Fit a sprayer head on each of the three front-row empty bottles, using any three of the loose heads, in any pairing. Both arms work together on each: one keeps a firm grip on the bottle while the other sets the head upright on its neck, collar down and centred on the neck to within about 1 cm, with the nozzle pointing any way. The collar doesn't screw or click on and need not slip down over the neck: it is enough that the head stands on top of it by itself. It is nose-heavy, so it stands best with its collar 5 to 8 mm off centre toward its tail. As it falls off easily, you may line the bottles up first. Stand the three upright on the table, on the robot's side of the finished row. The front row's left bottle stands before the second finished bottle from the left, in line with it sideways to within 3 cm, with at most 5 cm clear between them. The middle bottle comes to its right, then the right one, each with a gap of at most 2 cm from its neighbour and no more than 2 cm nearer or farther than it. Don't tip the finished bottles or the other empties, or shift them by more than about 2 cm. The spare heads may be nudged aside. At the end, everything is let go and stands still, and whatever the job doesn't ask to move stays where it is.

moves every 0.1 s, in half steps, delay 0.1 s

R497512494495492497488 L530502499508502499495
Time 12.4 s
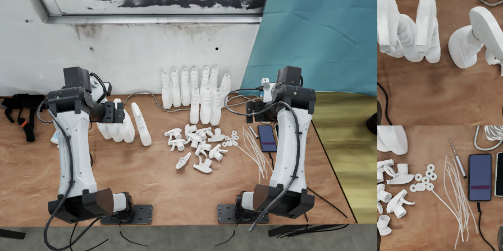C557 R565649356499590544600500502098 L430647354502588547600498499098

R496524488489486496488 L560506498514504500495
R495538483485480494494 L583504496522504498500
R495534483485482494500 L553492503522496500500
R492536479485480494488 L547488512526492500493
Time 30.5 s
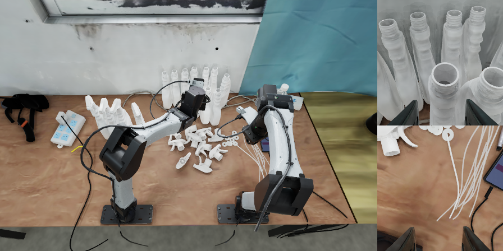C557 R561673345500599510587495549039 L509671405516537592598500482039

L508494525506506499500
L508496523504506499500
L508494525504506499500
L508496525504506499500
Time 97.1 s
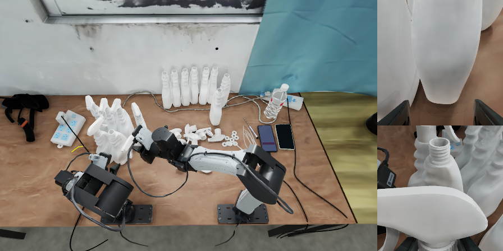C557 R447676341414537535538500593030 L418710336528554580595499467052

R488450502507504519490
R488452502507504519490
R488452502507504519490
R488452502507504519490
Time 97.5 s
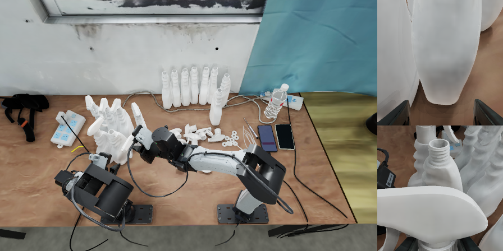C557 R447675341414537535538500593030 L418710336528553580595499467052

R488452502505504519490
R488452502505504519490
R488452502505502517490
R488452502507502517490
R488452500507502517490
R488452500507502517490
R488452502507502517490
R488452502507502517490
R488452502507502517490
R488452502507502517490
R488452500507502517490
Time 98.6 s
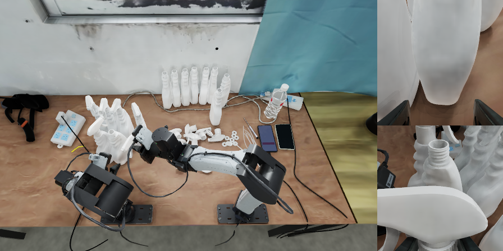C557 R447675341414537535538500593030 L418710336528553580595499467052

R488454500505502517490
R490460502505502515490
R494464503504504513490
R494468503504504512490
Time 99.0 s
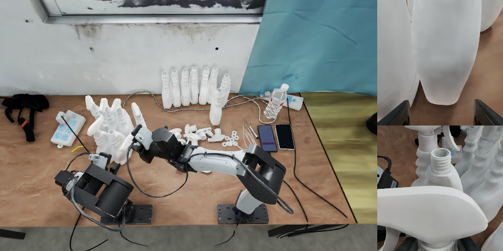C557 R446674341413534536538500593030 L418710336528553580595499467052

R496470503504502510490
R496472503504502510490
R496472503504502510490
R496470503504502510490 L504502510
R496472503504502510490 L507502517
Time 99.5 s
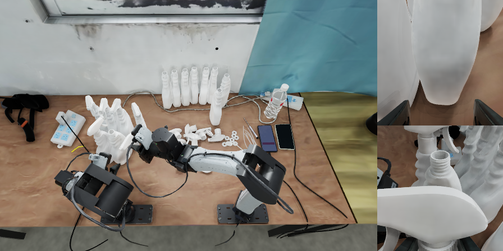C557 R446673341413533536538500592030 L419710336528553580594499467052

R496472503504502510490 L510504523
R496472503504502510490 L508506523
R496472503504502510490 L503510518
R496470503504502510490 L498510514496494501500
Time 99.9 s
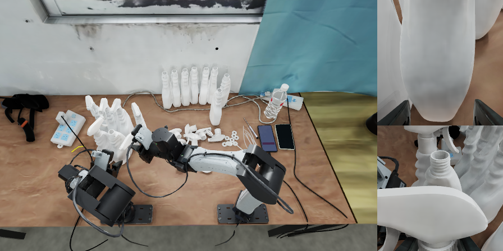C557 R446673341413533536538500592030 L421709339531552580594499465052

R496474501503502508490 L496512513496494503500
R498478500503502506490 L498514511494494503500
R498478500503500506490 L497514509494494503494
R498478500501500506490 L495514507495494505494
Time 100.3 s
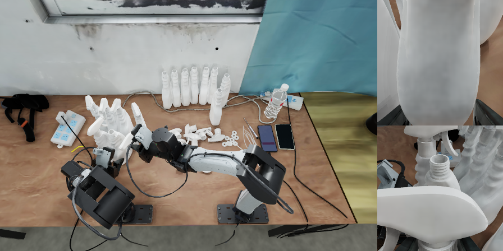C557 R446672341413532537539500592029 L422709342532551580593498465051

R498478500501500506490 L494514503497494505487
R498478500501500506490 L494514499497494505490
R498480500503500506490 L493512497497494505495
R498480500503500506490 L493512497495496505500
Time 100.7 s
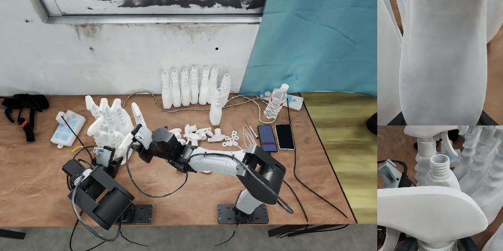C557 R446672341413532537539500592029 L422709343531551580594497465039

R498480500503500506490 L495512497495496507500
R498480500 L495512497495496507500
R498482500 L495512497495496505488
R500482500 L495514495497496505488
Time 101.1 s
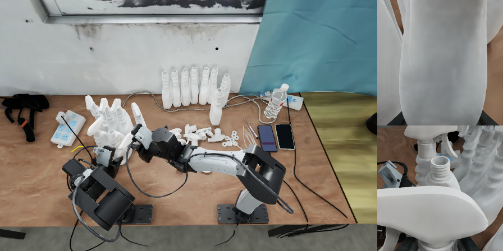C557 R446672341412531537539500592029 L422709343531552580594498465039

R500484500 L495514495497496505489
R500484500 L495514495497496505490
R500484500 L497514496497498505490
R500484500 L497514496497498505490
R500484500 L497514496497498505490
R500484500 L497514496497498505490
R498486500 L495514497497498505490
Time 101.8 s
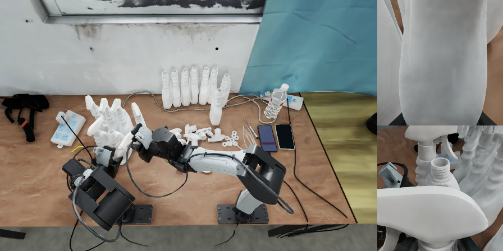C557 R446671341412530537539500592029 L422709343531552580594498466037

R498492500 L495512495497496505490
R498496500 L495512493494496503490
R498496500 L497512492494498503490
R498496500 L496512490494498503490
R498496500 L494512491494498503490
R498496500 L494512491494498503490
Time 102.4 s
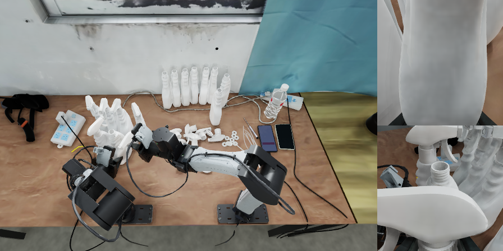C557 R446670341412529537539500592029 L422709344530551580594498466037

L496512490494498503490
R498496500 L497512492494498503490
R498496500 L497512492494498503490
L497512492494498503490
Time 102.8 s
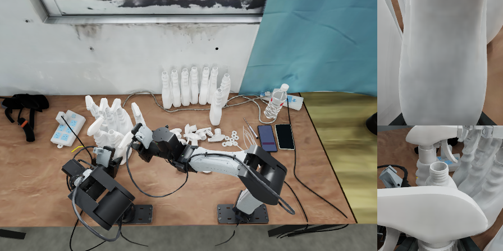C557 R446670341412529537539500592029 L422709343530551580594499465037

L497512492494498503490
L497512492494498503490
L497512492494498503490
L497512492494498503490
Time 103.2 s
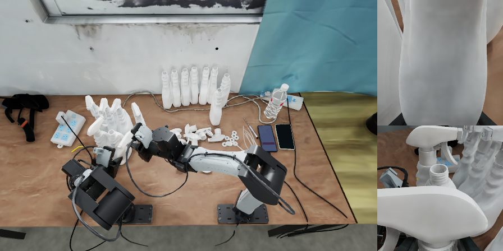C557 R446669341412529537539500592029 L422709343530551580594499465037

L497512492494498501490
L497510494494496501490
L497510494494496501490
L497512494494498501490
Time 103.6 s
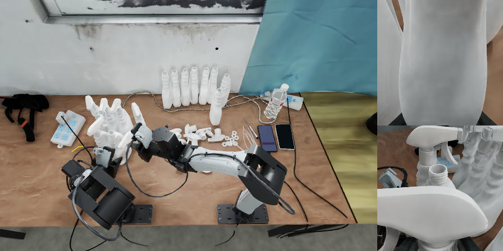C557 R446669341412529537539500592029 L421709343530551581594499465037

L497510494494498501490
L499510494494498501490
L497510494494496501490
L497512494492496501490
L497512494492496501490
L497510494494496501490
L497510494494496501490
L497512494492496501490
L497512494492496501490
L497510494494496501490
L497510494494496501490
L497512494492496501490
R476484512495506497490 L497510494494496501490
R453464522493512493490 L497512494492496501490
